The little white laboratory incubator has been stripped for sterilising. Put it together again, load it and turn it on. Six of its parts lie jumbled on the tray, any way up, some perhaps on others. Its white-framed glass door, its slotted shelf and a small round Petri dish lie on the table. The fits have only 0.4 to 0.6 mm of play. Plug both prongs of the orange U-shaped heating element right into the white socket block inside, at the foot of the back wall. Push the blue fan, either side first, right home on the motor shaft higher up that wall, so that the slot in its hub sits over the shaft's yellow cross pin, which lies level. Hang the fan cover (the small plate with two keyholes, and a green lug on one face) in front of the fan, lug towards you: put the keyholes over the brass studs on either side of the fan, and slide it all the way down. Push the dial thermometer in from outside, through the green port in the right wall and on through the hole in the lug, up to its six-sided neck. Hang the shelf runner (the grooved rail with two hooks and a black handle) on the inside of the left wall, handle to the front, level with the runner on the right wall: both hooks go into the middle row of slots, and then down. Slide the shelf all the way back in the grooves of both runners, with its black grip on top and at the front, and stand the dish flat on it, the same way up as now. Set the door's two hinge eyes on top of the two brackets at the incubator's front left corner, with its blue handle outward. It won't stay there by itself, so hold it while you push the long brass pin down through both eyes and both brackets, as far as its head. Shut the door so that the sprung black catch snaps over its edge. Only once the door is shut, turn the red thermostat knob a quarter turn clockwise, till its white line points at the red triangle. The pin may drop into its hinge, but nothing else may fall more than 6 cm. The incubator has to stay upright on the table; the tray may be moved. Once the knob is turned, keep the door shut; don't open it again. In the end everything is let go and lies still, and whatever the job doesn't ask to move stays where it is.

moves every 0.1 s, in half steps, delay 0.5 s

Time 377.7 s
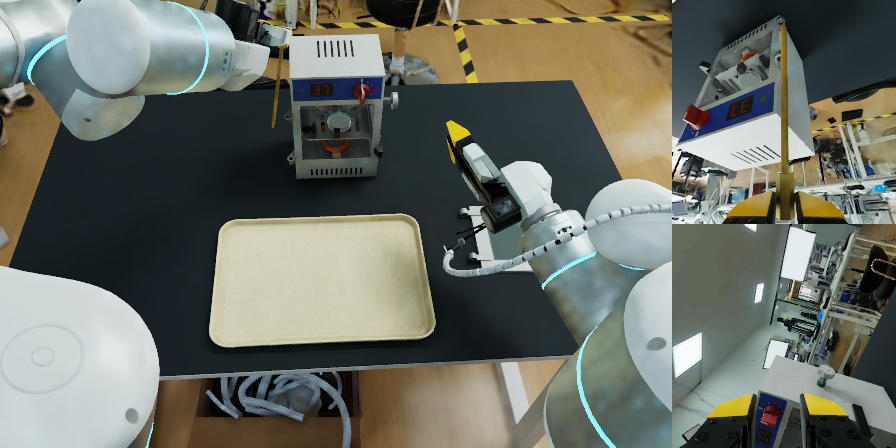C552 R545658424461484591518595525032e652593289 L476629448535554576409500542013e366564320

L495496481510512493490e500510508
L497498488505508496490e502508508
L498502499e502504506
L499512502
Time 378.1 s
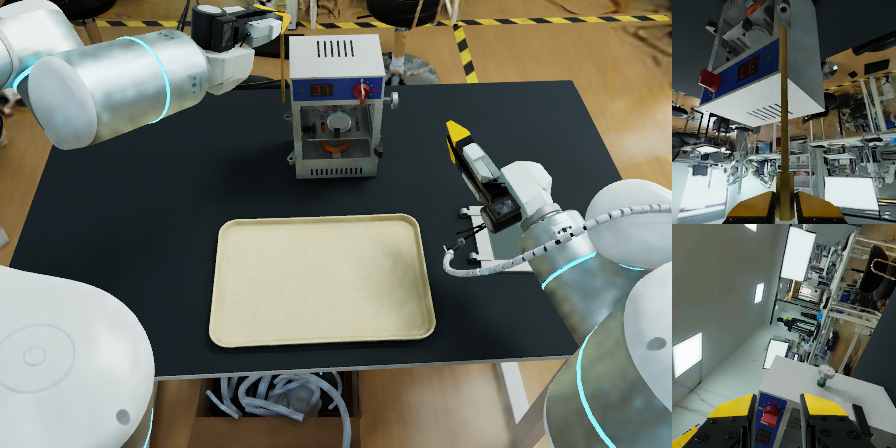C552 R545658424461484591518595525032e652593289 L477620445551531580416501554013e365567321

L500508500
hold
hold
hold
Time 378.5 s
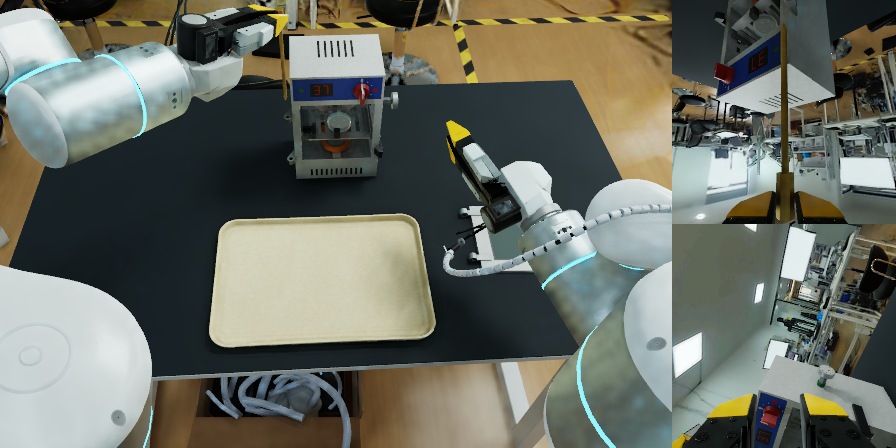C552 R545658424461484591518595525032e652593289 L476618442559523578420500560013e365568322

hold
R502500501e500500500
R506498507505500495500e501498502
R513496515509498489500e500492508
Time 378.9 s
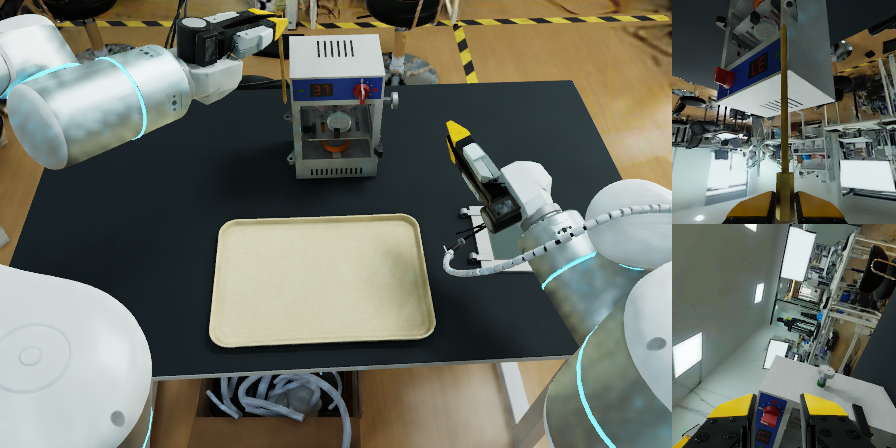C552 R545658424461484591518595525032e652593289 L476619442559524577420500560013e366568323

R521498523514498482500e498484515
R523496531516498477500e498480521
R525494537519498472500e497476528
R526490543524498466500e495472533
R527486546529496461500e494468537
R524484547530492458500e490464540
R522480550533490455500e489462542
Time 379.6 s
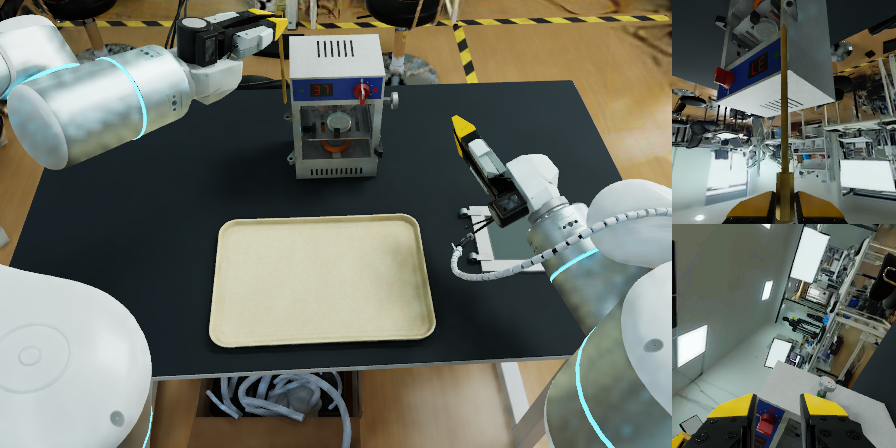C552 R548656427459481589527591532032e652591291 L476619442559524577420500560013e366568323

R516478550537488452500e486460545
R508478545538486450500e482458548
R501478541539484448500e481454551
R492480538541480445500e477454552
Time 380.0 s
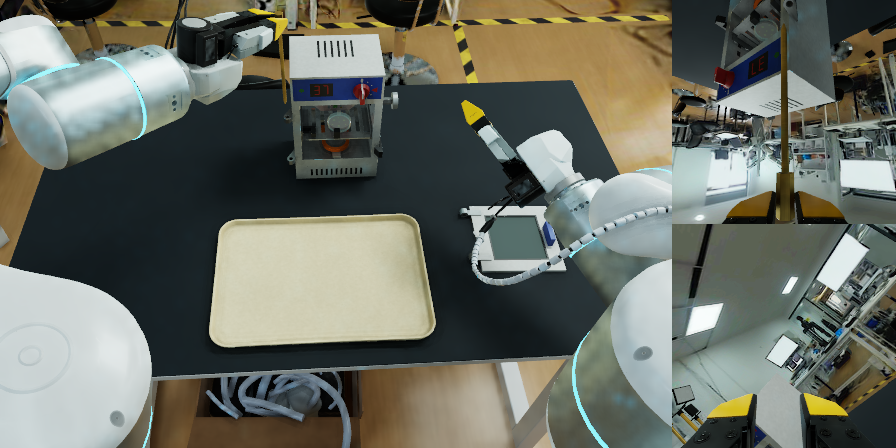C552 R554653435451476584547574549032e651585296 L476619442559524577420500560013e366568323

R484486531543476445500e474454555
R475494523543472445500e470454556
R468506513540468443500e466454557
R464516506540464443500e464454556
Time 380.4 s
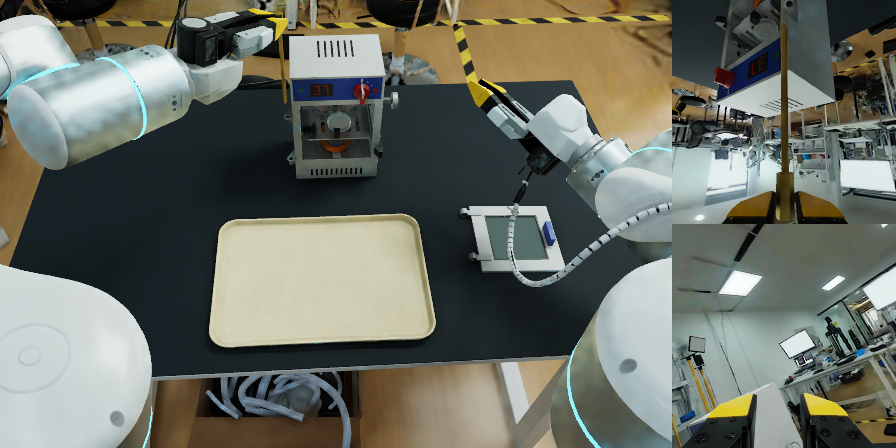C552 R557648445435474572561538569032e648577305 L476619442559524577420500560013e366568323

R464526498540460443500e462456556
R465544487536458442500e457458555
R471556479534456443500e455460554
R479568469531452446500e453464555
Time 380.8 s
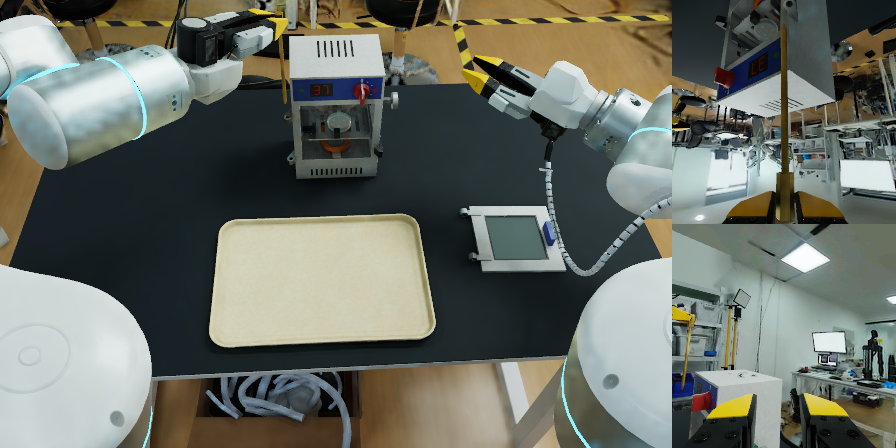C552 R553644450415484551553490584032e643568314 L476619442559524577420500560013e366568323

R492580463527450447500e450466553
R508590460522448446500e450468551
R523594456519448447500e449472549
R540596456515448450500e449474547
